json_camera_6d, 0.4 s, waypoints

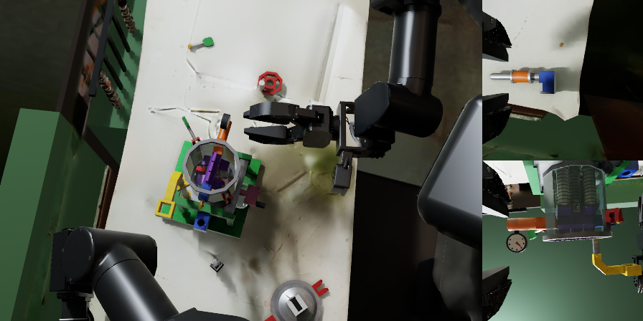R 8 -71 973, -100 -5 4, -2 -35 -94, 62. L -262 227 1009, 0 29 96, -100 2 -1, 41. Camera 1105, 0 -30 -96
{"right": {"position": [0.008, -0.071, 0.973], "rotation": [-0.061, 0.936, -0.348, -0.020, -0.349, -0.937], "gripper": 0.062}, "left": {"position": [-0.262, 0.227, 1.009], "rotation": [0.022, 0.956, -0.294, -1.000, 0.020, -0.009], "gripper": 0.041}}

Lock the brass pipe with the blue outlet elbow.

{"right": {"position": [0.008, -0.071, 0.973], "rotation": [-0.059, 0.936, -0.347, -0.020, -0.349, -0.937], "gripper": 0.063}, "left": {"position": [-0.259, 0.238, 1.042], "rotation": [0.025, 0.955, -0.294, -1.000, 0.023, -0.009], "gripper": 0.042}}
